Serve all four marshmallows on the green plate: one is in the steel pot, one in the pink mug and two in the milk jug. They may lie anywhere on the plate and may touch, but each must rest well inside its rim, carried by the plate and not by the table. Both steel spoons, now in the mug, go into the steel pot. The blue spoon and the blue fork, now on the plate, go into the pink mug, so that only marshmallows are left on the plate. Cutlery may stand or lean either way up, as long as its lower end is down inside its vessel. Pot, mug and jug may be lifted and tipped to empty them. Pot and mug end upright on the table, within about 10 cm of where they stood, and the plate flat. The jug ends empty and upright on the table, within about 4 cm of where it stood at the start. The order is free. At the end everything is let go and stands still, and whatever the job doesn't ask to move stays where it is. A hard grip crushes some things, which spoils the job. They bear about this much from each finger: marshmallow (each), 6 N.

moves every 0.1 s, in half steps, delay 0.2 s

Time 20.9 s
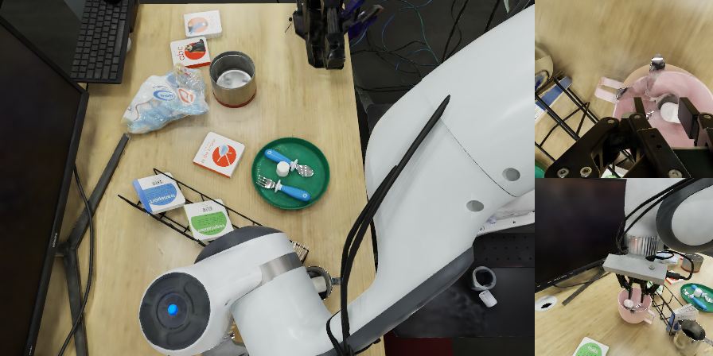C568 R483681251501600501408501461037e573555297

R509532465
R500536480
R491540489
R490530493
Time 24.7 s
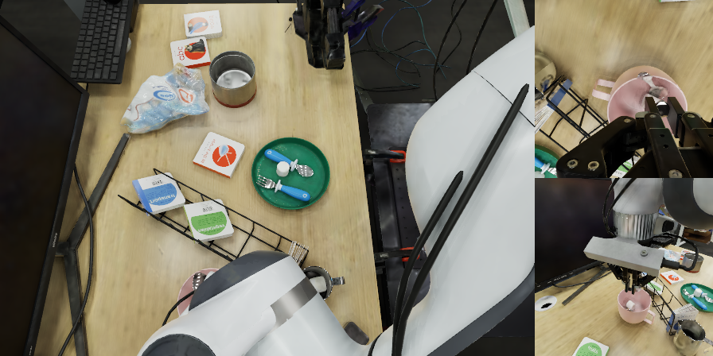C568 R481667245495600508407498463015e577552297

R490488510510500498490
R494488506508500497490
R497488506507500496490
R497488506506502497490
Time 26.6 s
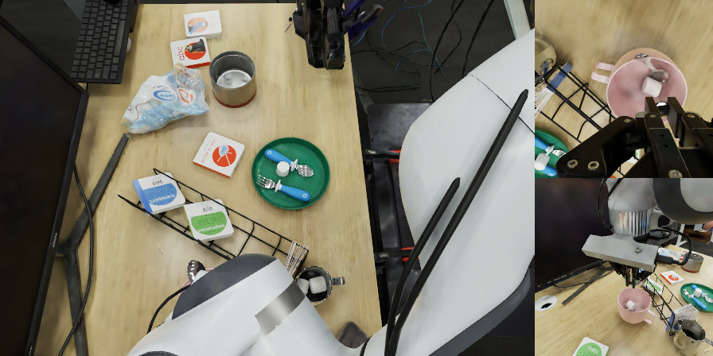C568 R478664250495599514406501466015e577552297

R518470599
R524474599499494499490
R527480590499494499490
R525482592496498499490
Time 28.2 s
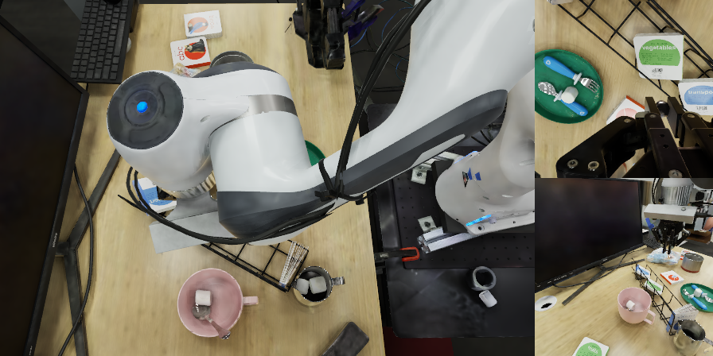C568 R477655305500599512402503481015e587545312

R512500579486506506490
R511500575486506506490
R511502578487506504490
R510502579486508506490
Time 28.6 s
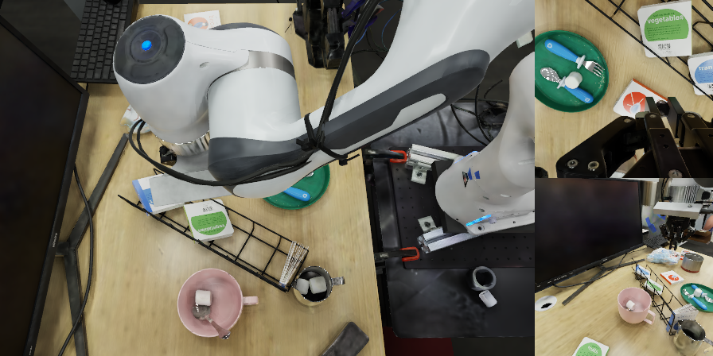C568 R477655318501600509401502487015e587545314

R508504572489506506490
R505506575489506506490
R502510578489508506490
R501512574489506506490
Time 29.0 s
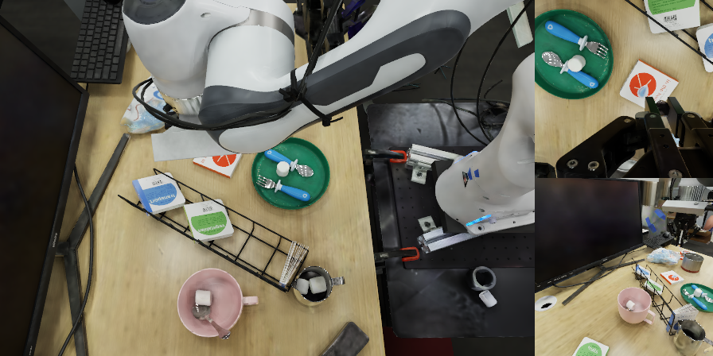C568 R478655331502600506400502492015e587545317

R498518579489508506490
R493522582489508506490
R490522577489506506490
R485524581490508507490
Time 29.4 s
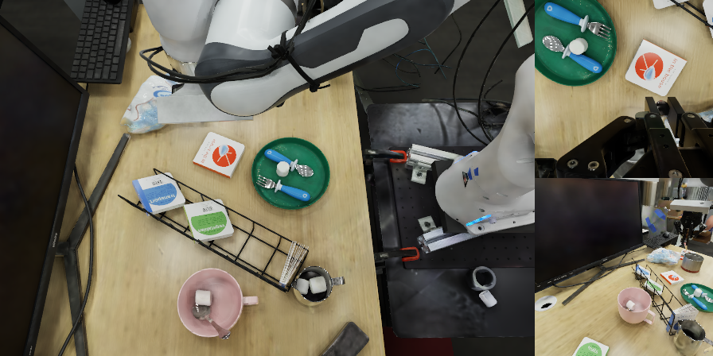C568 R479656343502600503400502499015e586545319

R483528584492508506490
R483528578492508506490
R483534581492508506490
R481540582492508506490
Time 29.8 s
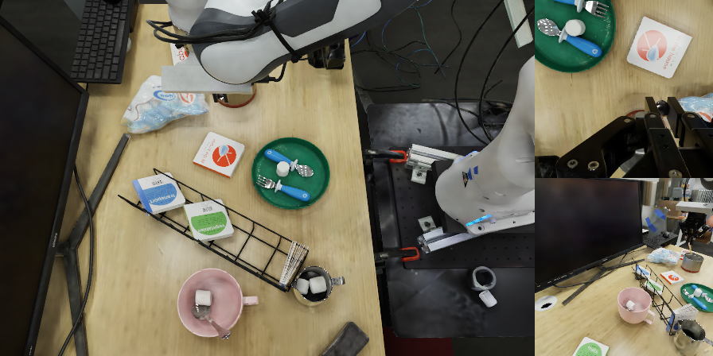C568 R479659356502600500400502505015e583547322

R481542577492508506490
R483554572492508506490
R482562564492508506490
R482564555493506507490
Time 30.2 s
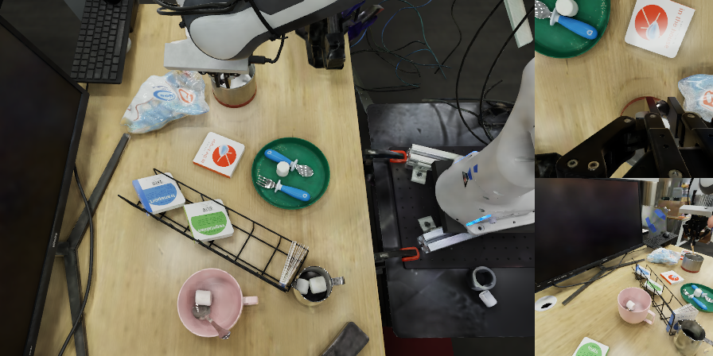C568 R479665367503600497401503511015e577550324

R482548538496504507490
R483544526496502507490
R485538513496502507490
R486536509496500507490
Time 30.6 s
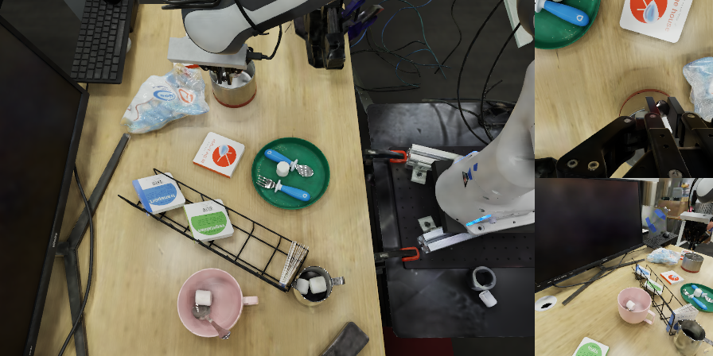C568 R479673373503600495401504515015e572553326

R487530510497500506490
R487528510499500507490
R489524509497498509490
R489524509497498509490
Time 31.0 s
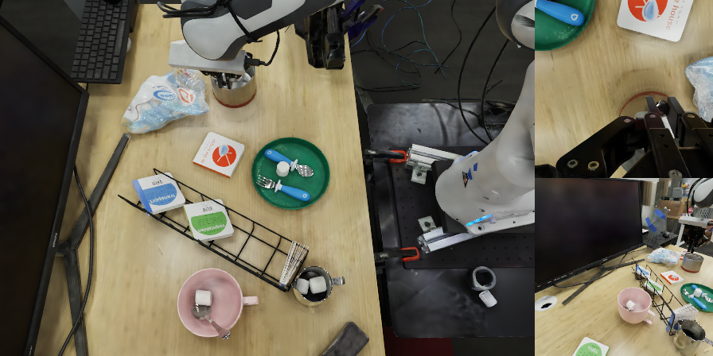C568 R478677373503600494401504516015e569555327

R490524507497498509490
R492524506497498509490
R492522506497498509490
R493516504496498507521
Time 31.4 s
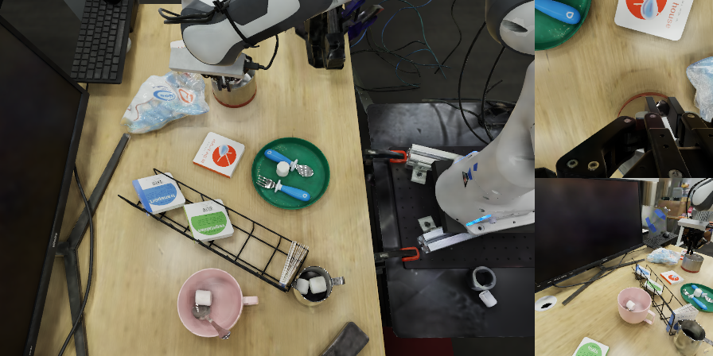C568 R478680374503600494401504516015e568556327

R493510504496498507521
R493506504497498509520
R493504504497498509511
R493504504497498509500
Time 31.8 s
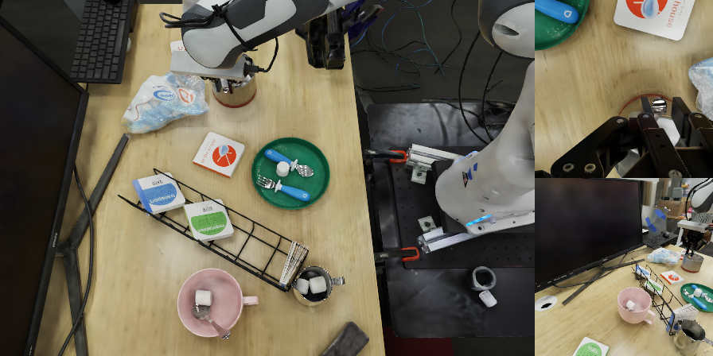C568 R478681374503600494401504516034e567556327

R497506503497498506500
R501506501
R503504497
R503502497
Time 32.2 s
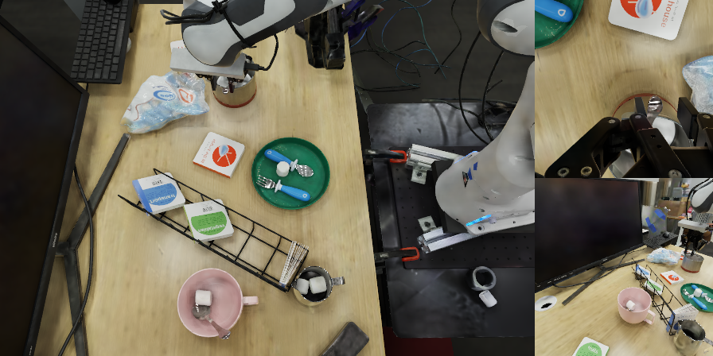C568 R477682375500600493401501515036e567557328

R501500496
hold
hold
hold
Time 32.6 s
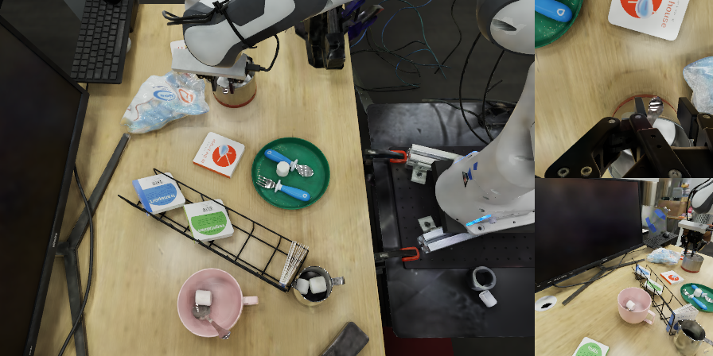C568 R477682374500600493401501515036e567556328

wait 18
R501476501
R499452501
R500448472500494500500
R502452441501488499500
R506468433501488496500
R512482419501486496500
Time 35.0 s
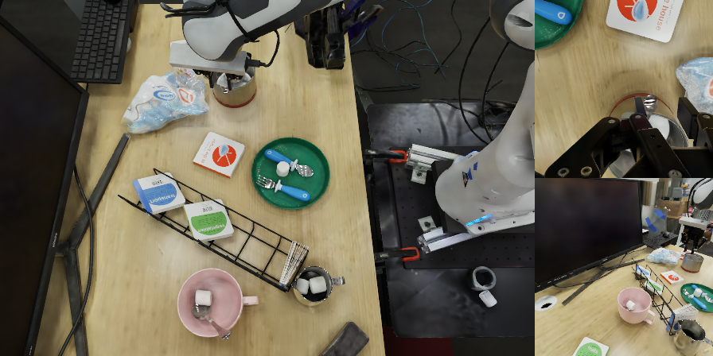C568 R475676372497600493401498513036e570554327

R514492414503484494500
R513496421503486494500
R510496415503484497500
R509496414504484499500
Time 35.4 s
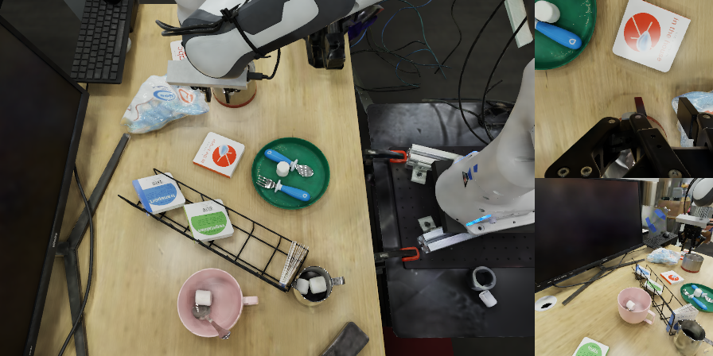C568 R476674359499600493400499504036e573552323

R506498422504486499500
R503498419506486500500
R502498418506484503500
R500500425506486503500
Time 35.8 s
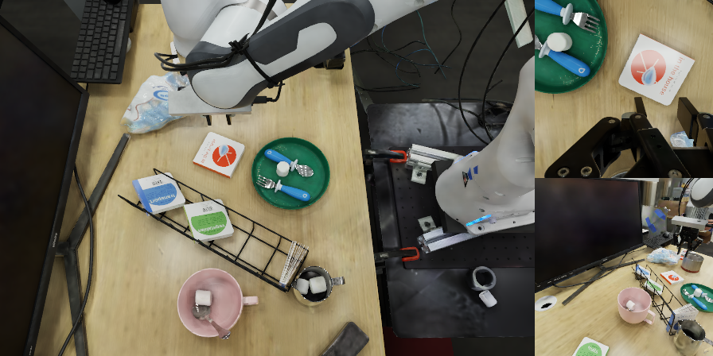C568 R477674345501600493400501496036e576550320

R500500422506484503500
R500500419506484503500
R500500425504486501500
R499500421504486501500
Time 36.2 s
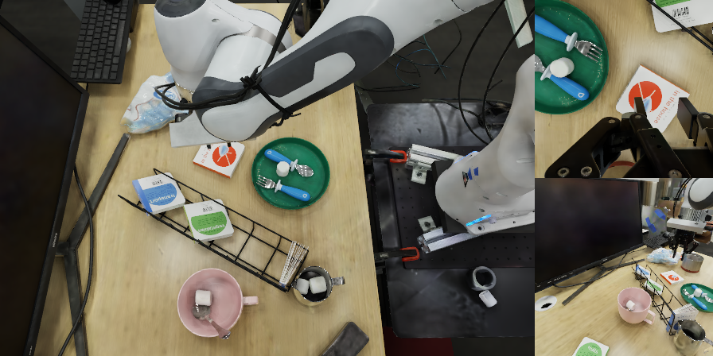C568 R477674332501600494401500487036e578549317

R498502419507484501500
R496502427506486503500
R496502421506484503500
R496502418506484503500
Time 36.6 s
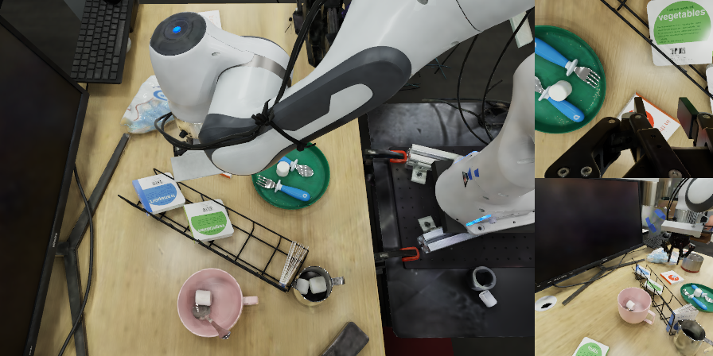C568 R478675319502600494402500478036e579548315

R495502425506486503500
R493502421506486503500
R493504418506484503500
R492504425506486503500
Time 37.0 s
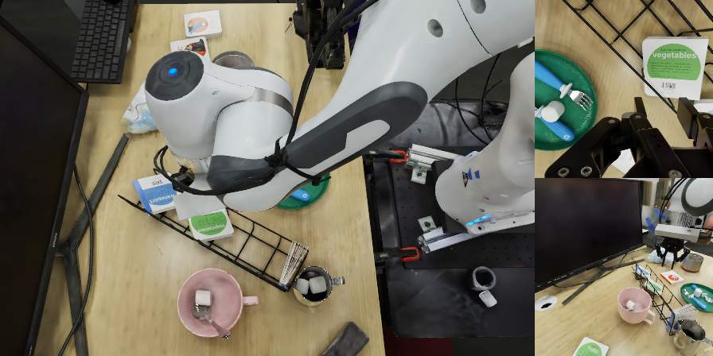C568 R478675306502600495405500470036e579548312

R490506421506484503500
R488508418506484503500
R485508424504486501500
R482510418504486501500
